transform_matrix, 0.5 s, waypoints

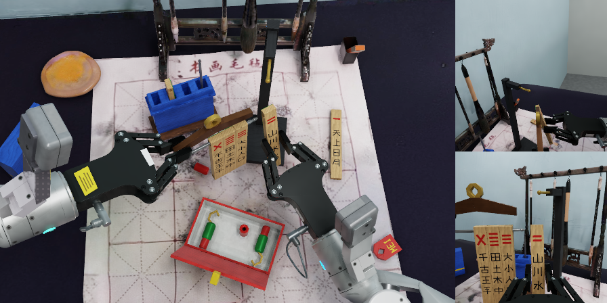R 463 -33 164, 89 44 15, 44 -90 2, 18. L 427 92 244, 43 -87 -23, -90 -45 -1, 8. Camera 164 52 808, 41 -3 -91, -6 -100 0
right matrix: -0.147 0.438 0.887 0.463 -0.047 -0.899 0.436 -0.033 0.988 0.023 0.153 0.164; gripper: 0.018
left matrix: 0.096 -0.895 0.435 0.427 -0.207 -0.445 -0.871 0.092 0.974 -0.007 -0.228 0.244; gripper: 0.008

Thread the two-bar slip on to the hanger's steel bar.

right matrix: -0.148 0.447 0.883 0.461 -0.059 -0.895 0.443 -0.026 0.987 0.013 0.159 0.165; gripper: 0.000
left matrix: 0.096 -0.895 0.435 0.427 -0.207 -0.446 -0.871 0.092 0.973 -0.006 -0.229 0.244; gripper: 0.000
